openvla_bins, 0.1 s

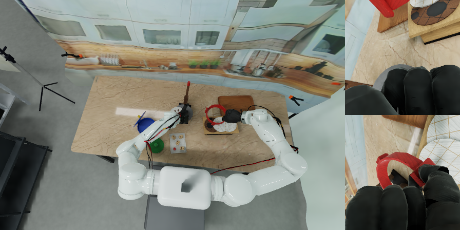R 381 19 1247, 7 18 98, 91 39 -14, 6, tips -19 -123 184, -5 -142 191, -24 -119 108, -11 -113 98, 0 -120 88. L 133 -24 1290, 89 -42 19, -1 40 91, 86, tips -85 100 194, -72 206 192, -32 128 106, -16 126 95, -5 130 83. Camera 1332, 1 -40 -92

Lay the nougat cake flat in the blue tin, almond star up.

128 128 128 128 128 128 0 128 128 128 128 128 128 128 128 128 128 128 128 128 128 128 119 127 121 129 130 127 221 130 130 129 130 126 129 128 128 128 128 128 128 128 128 128
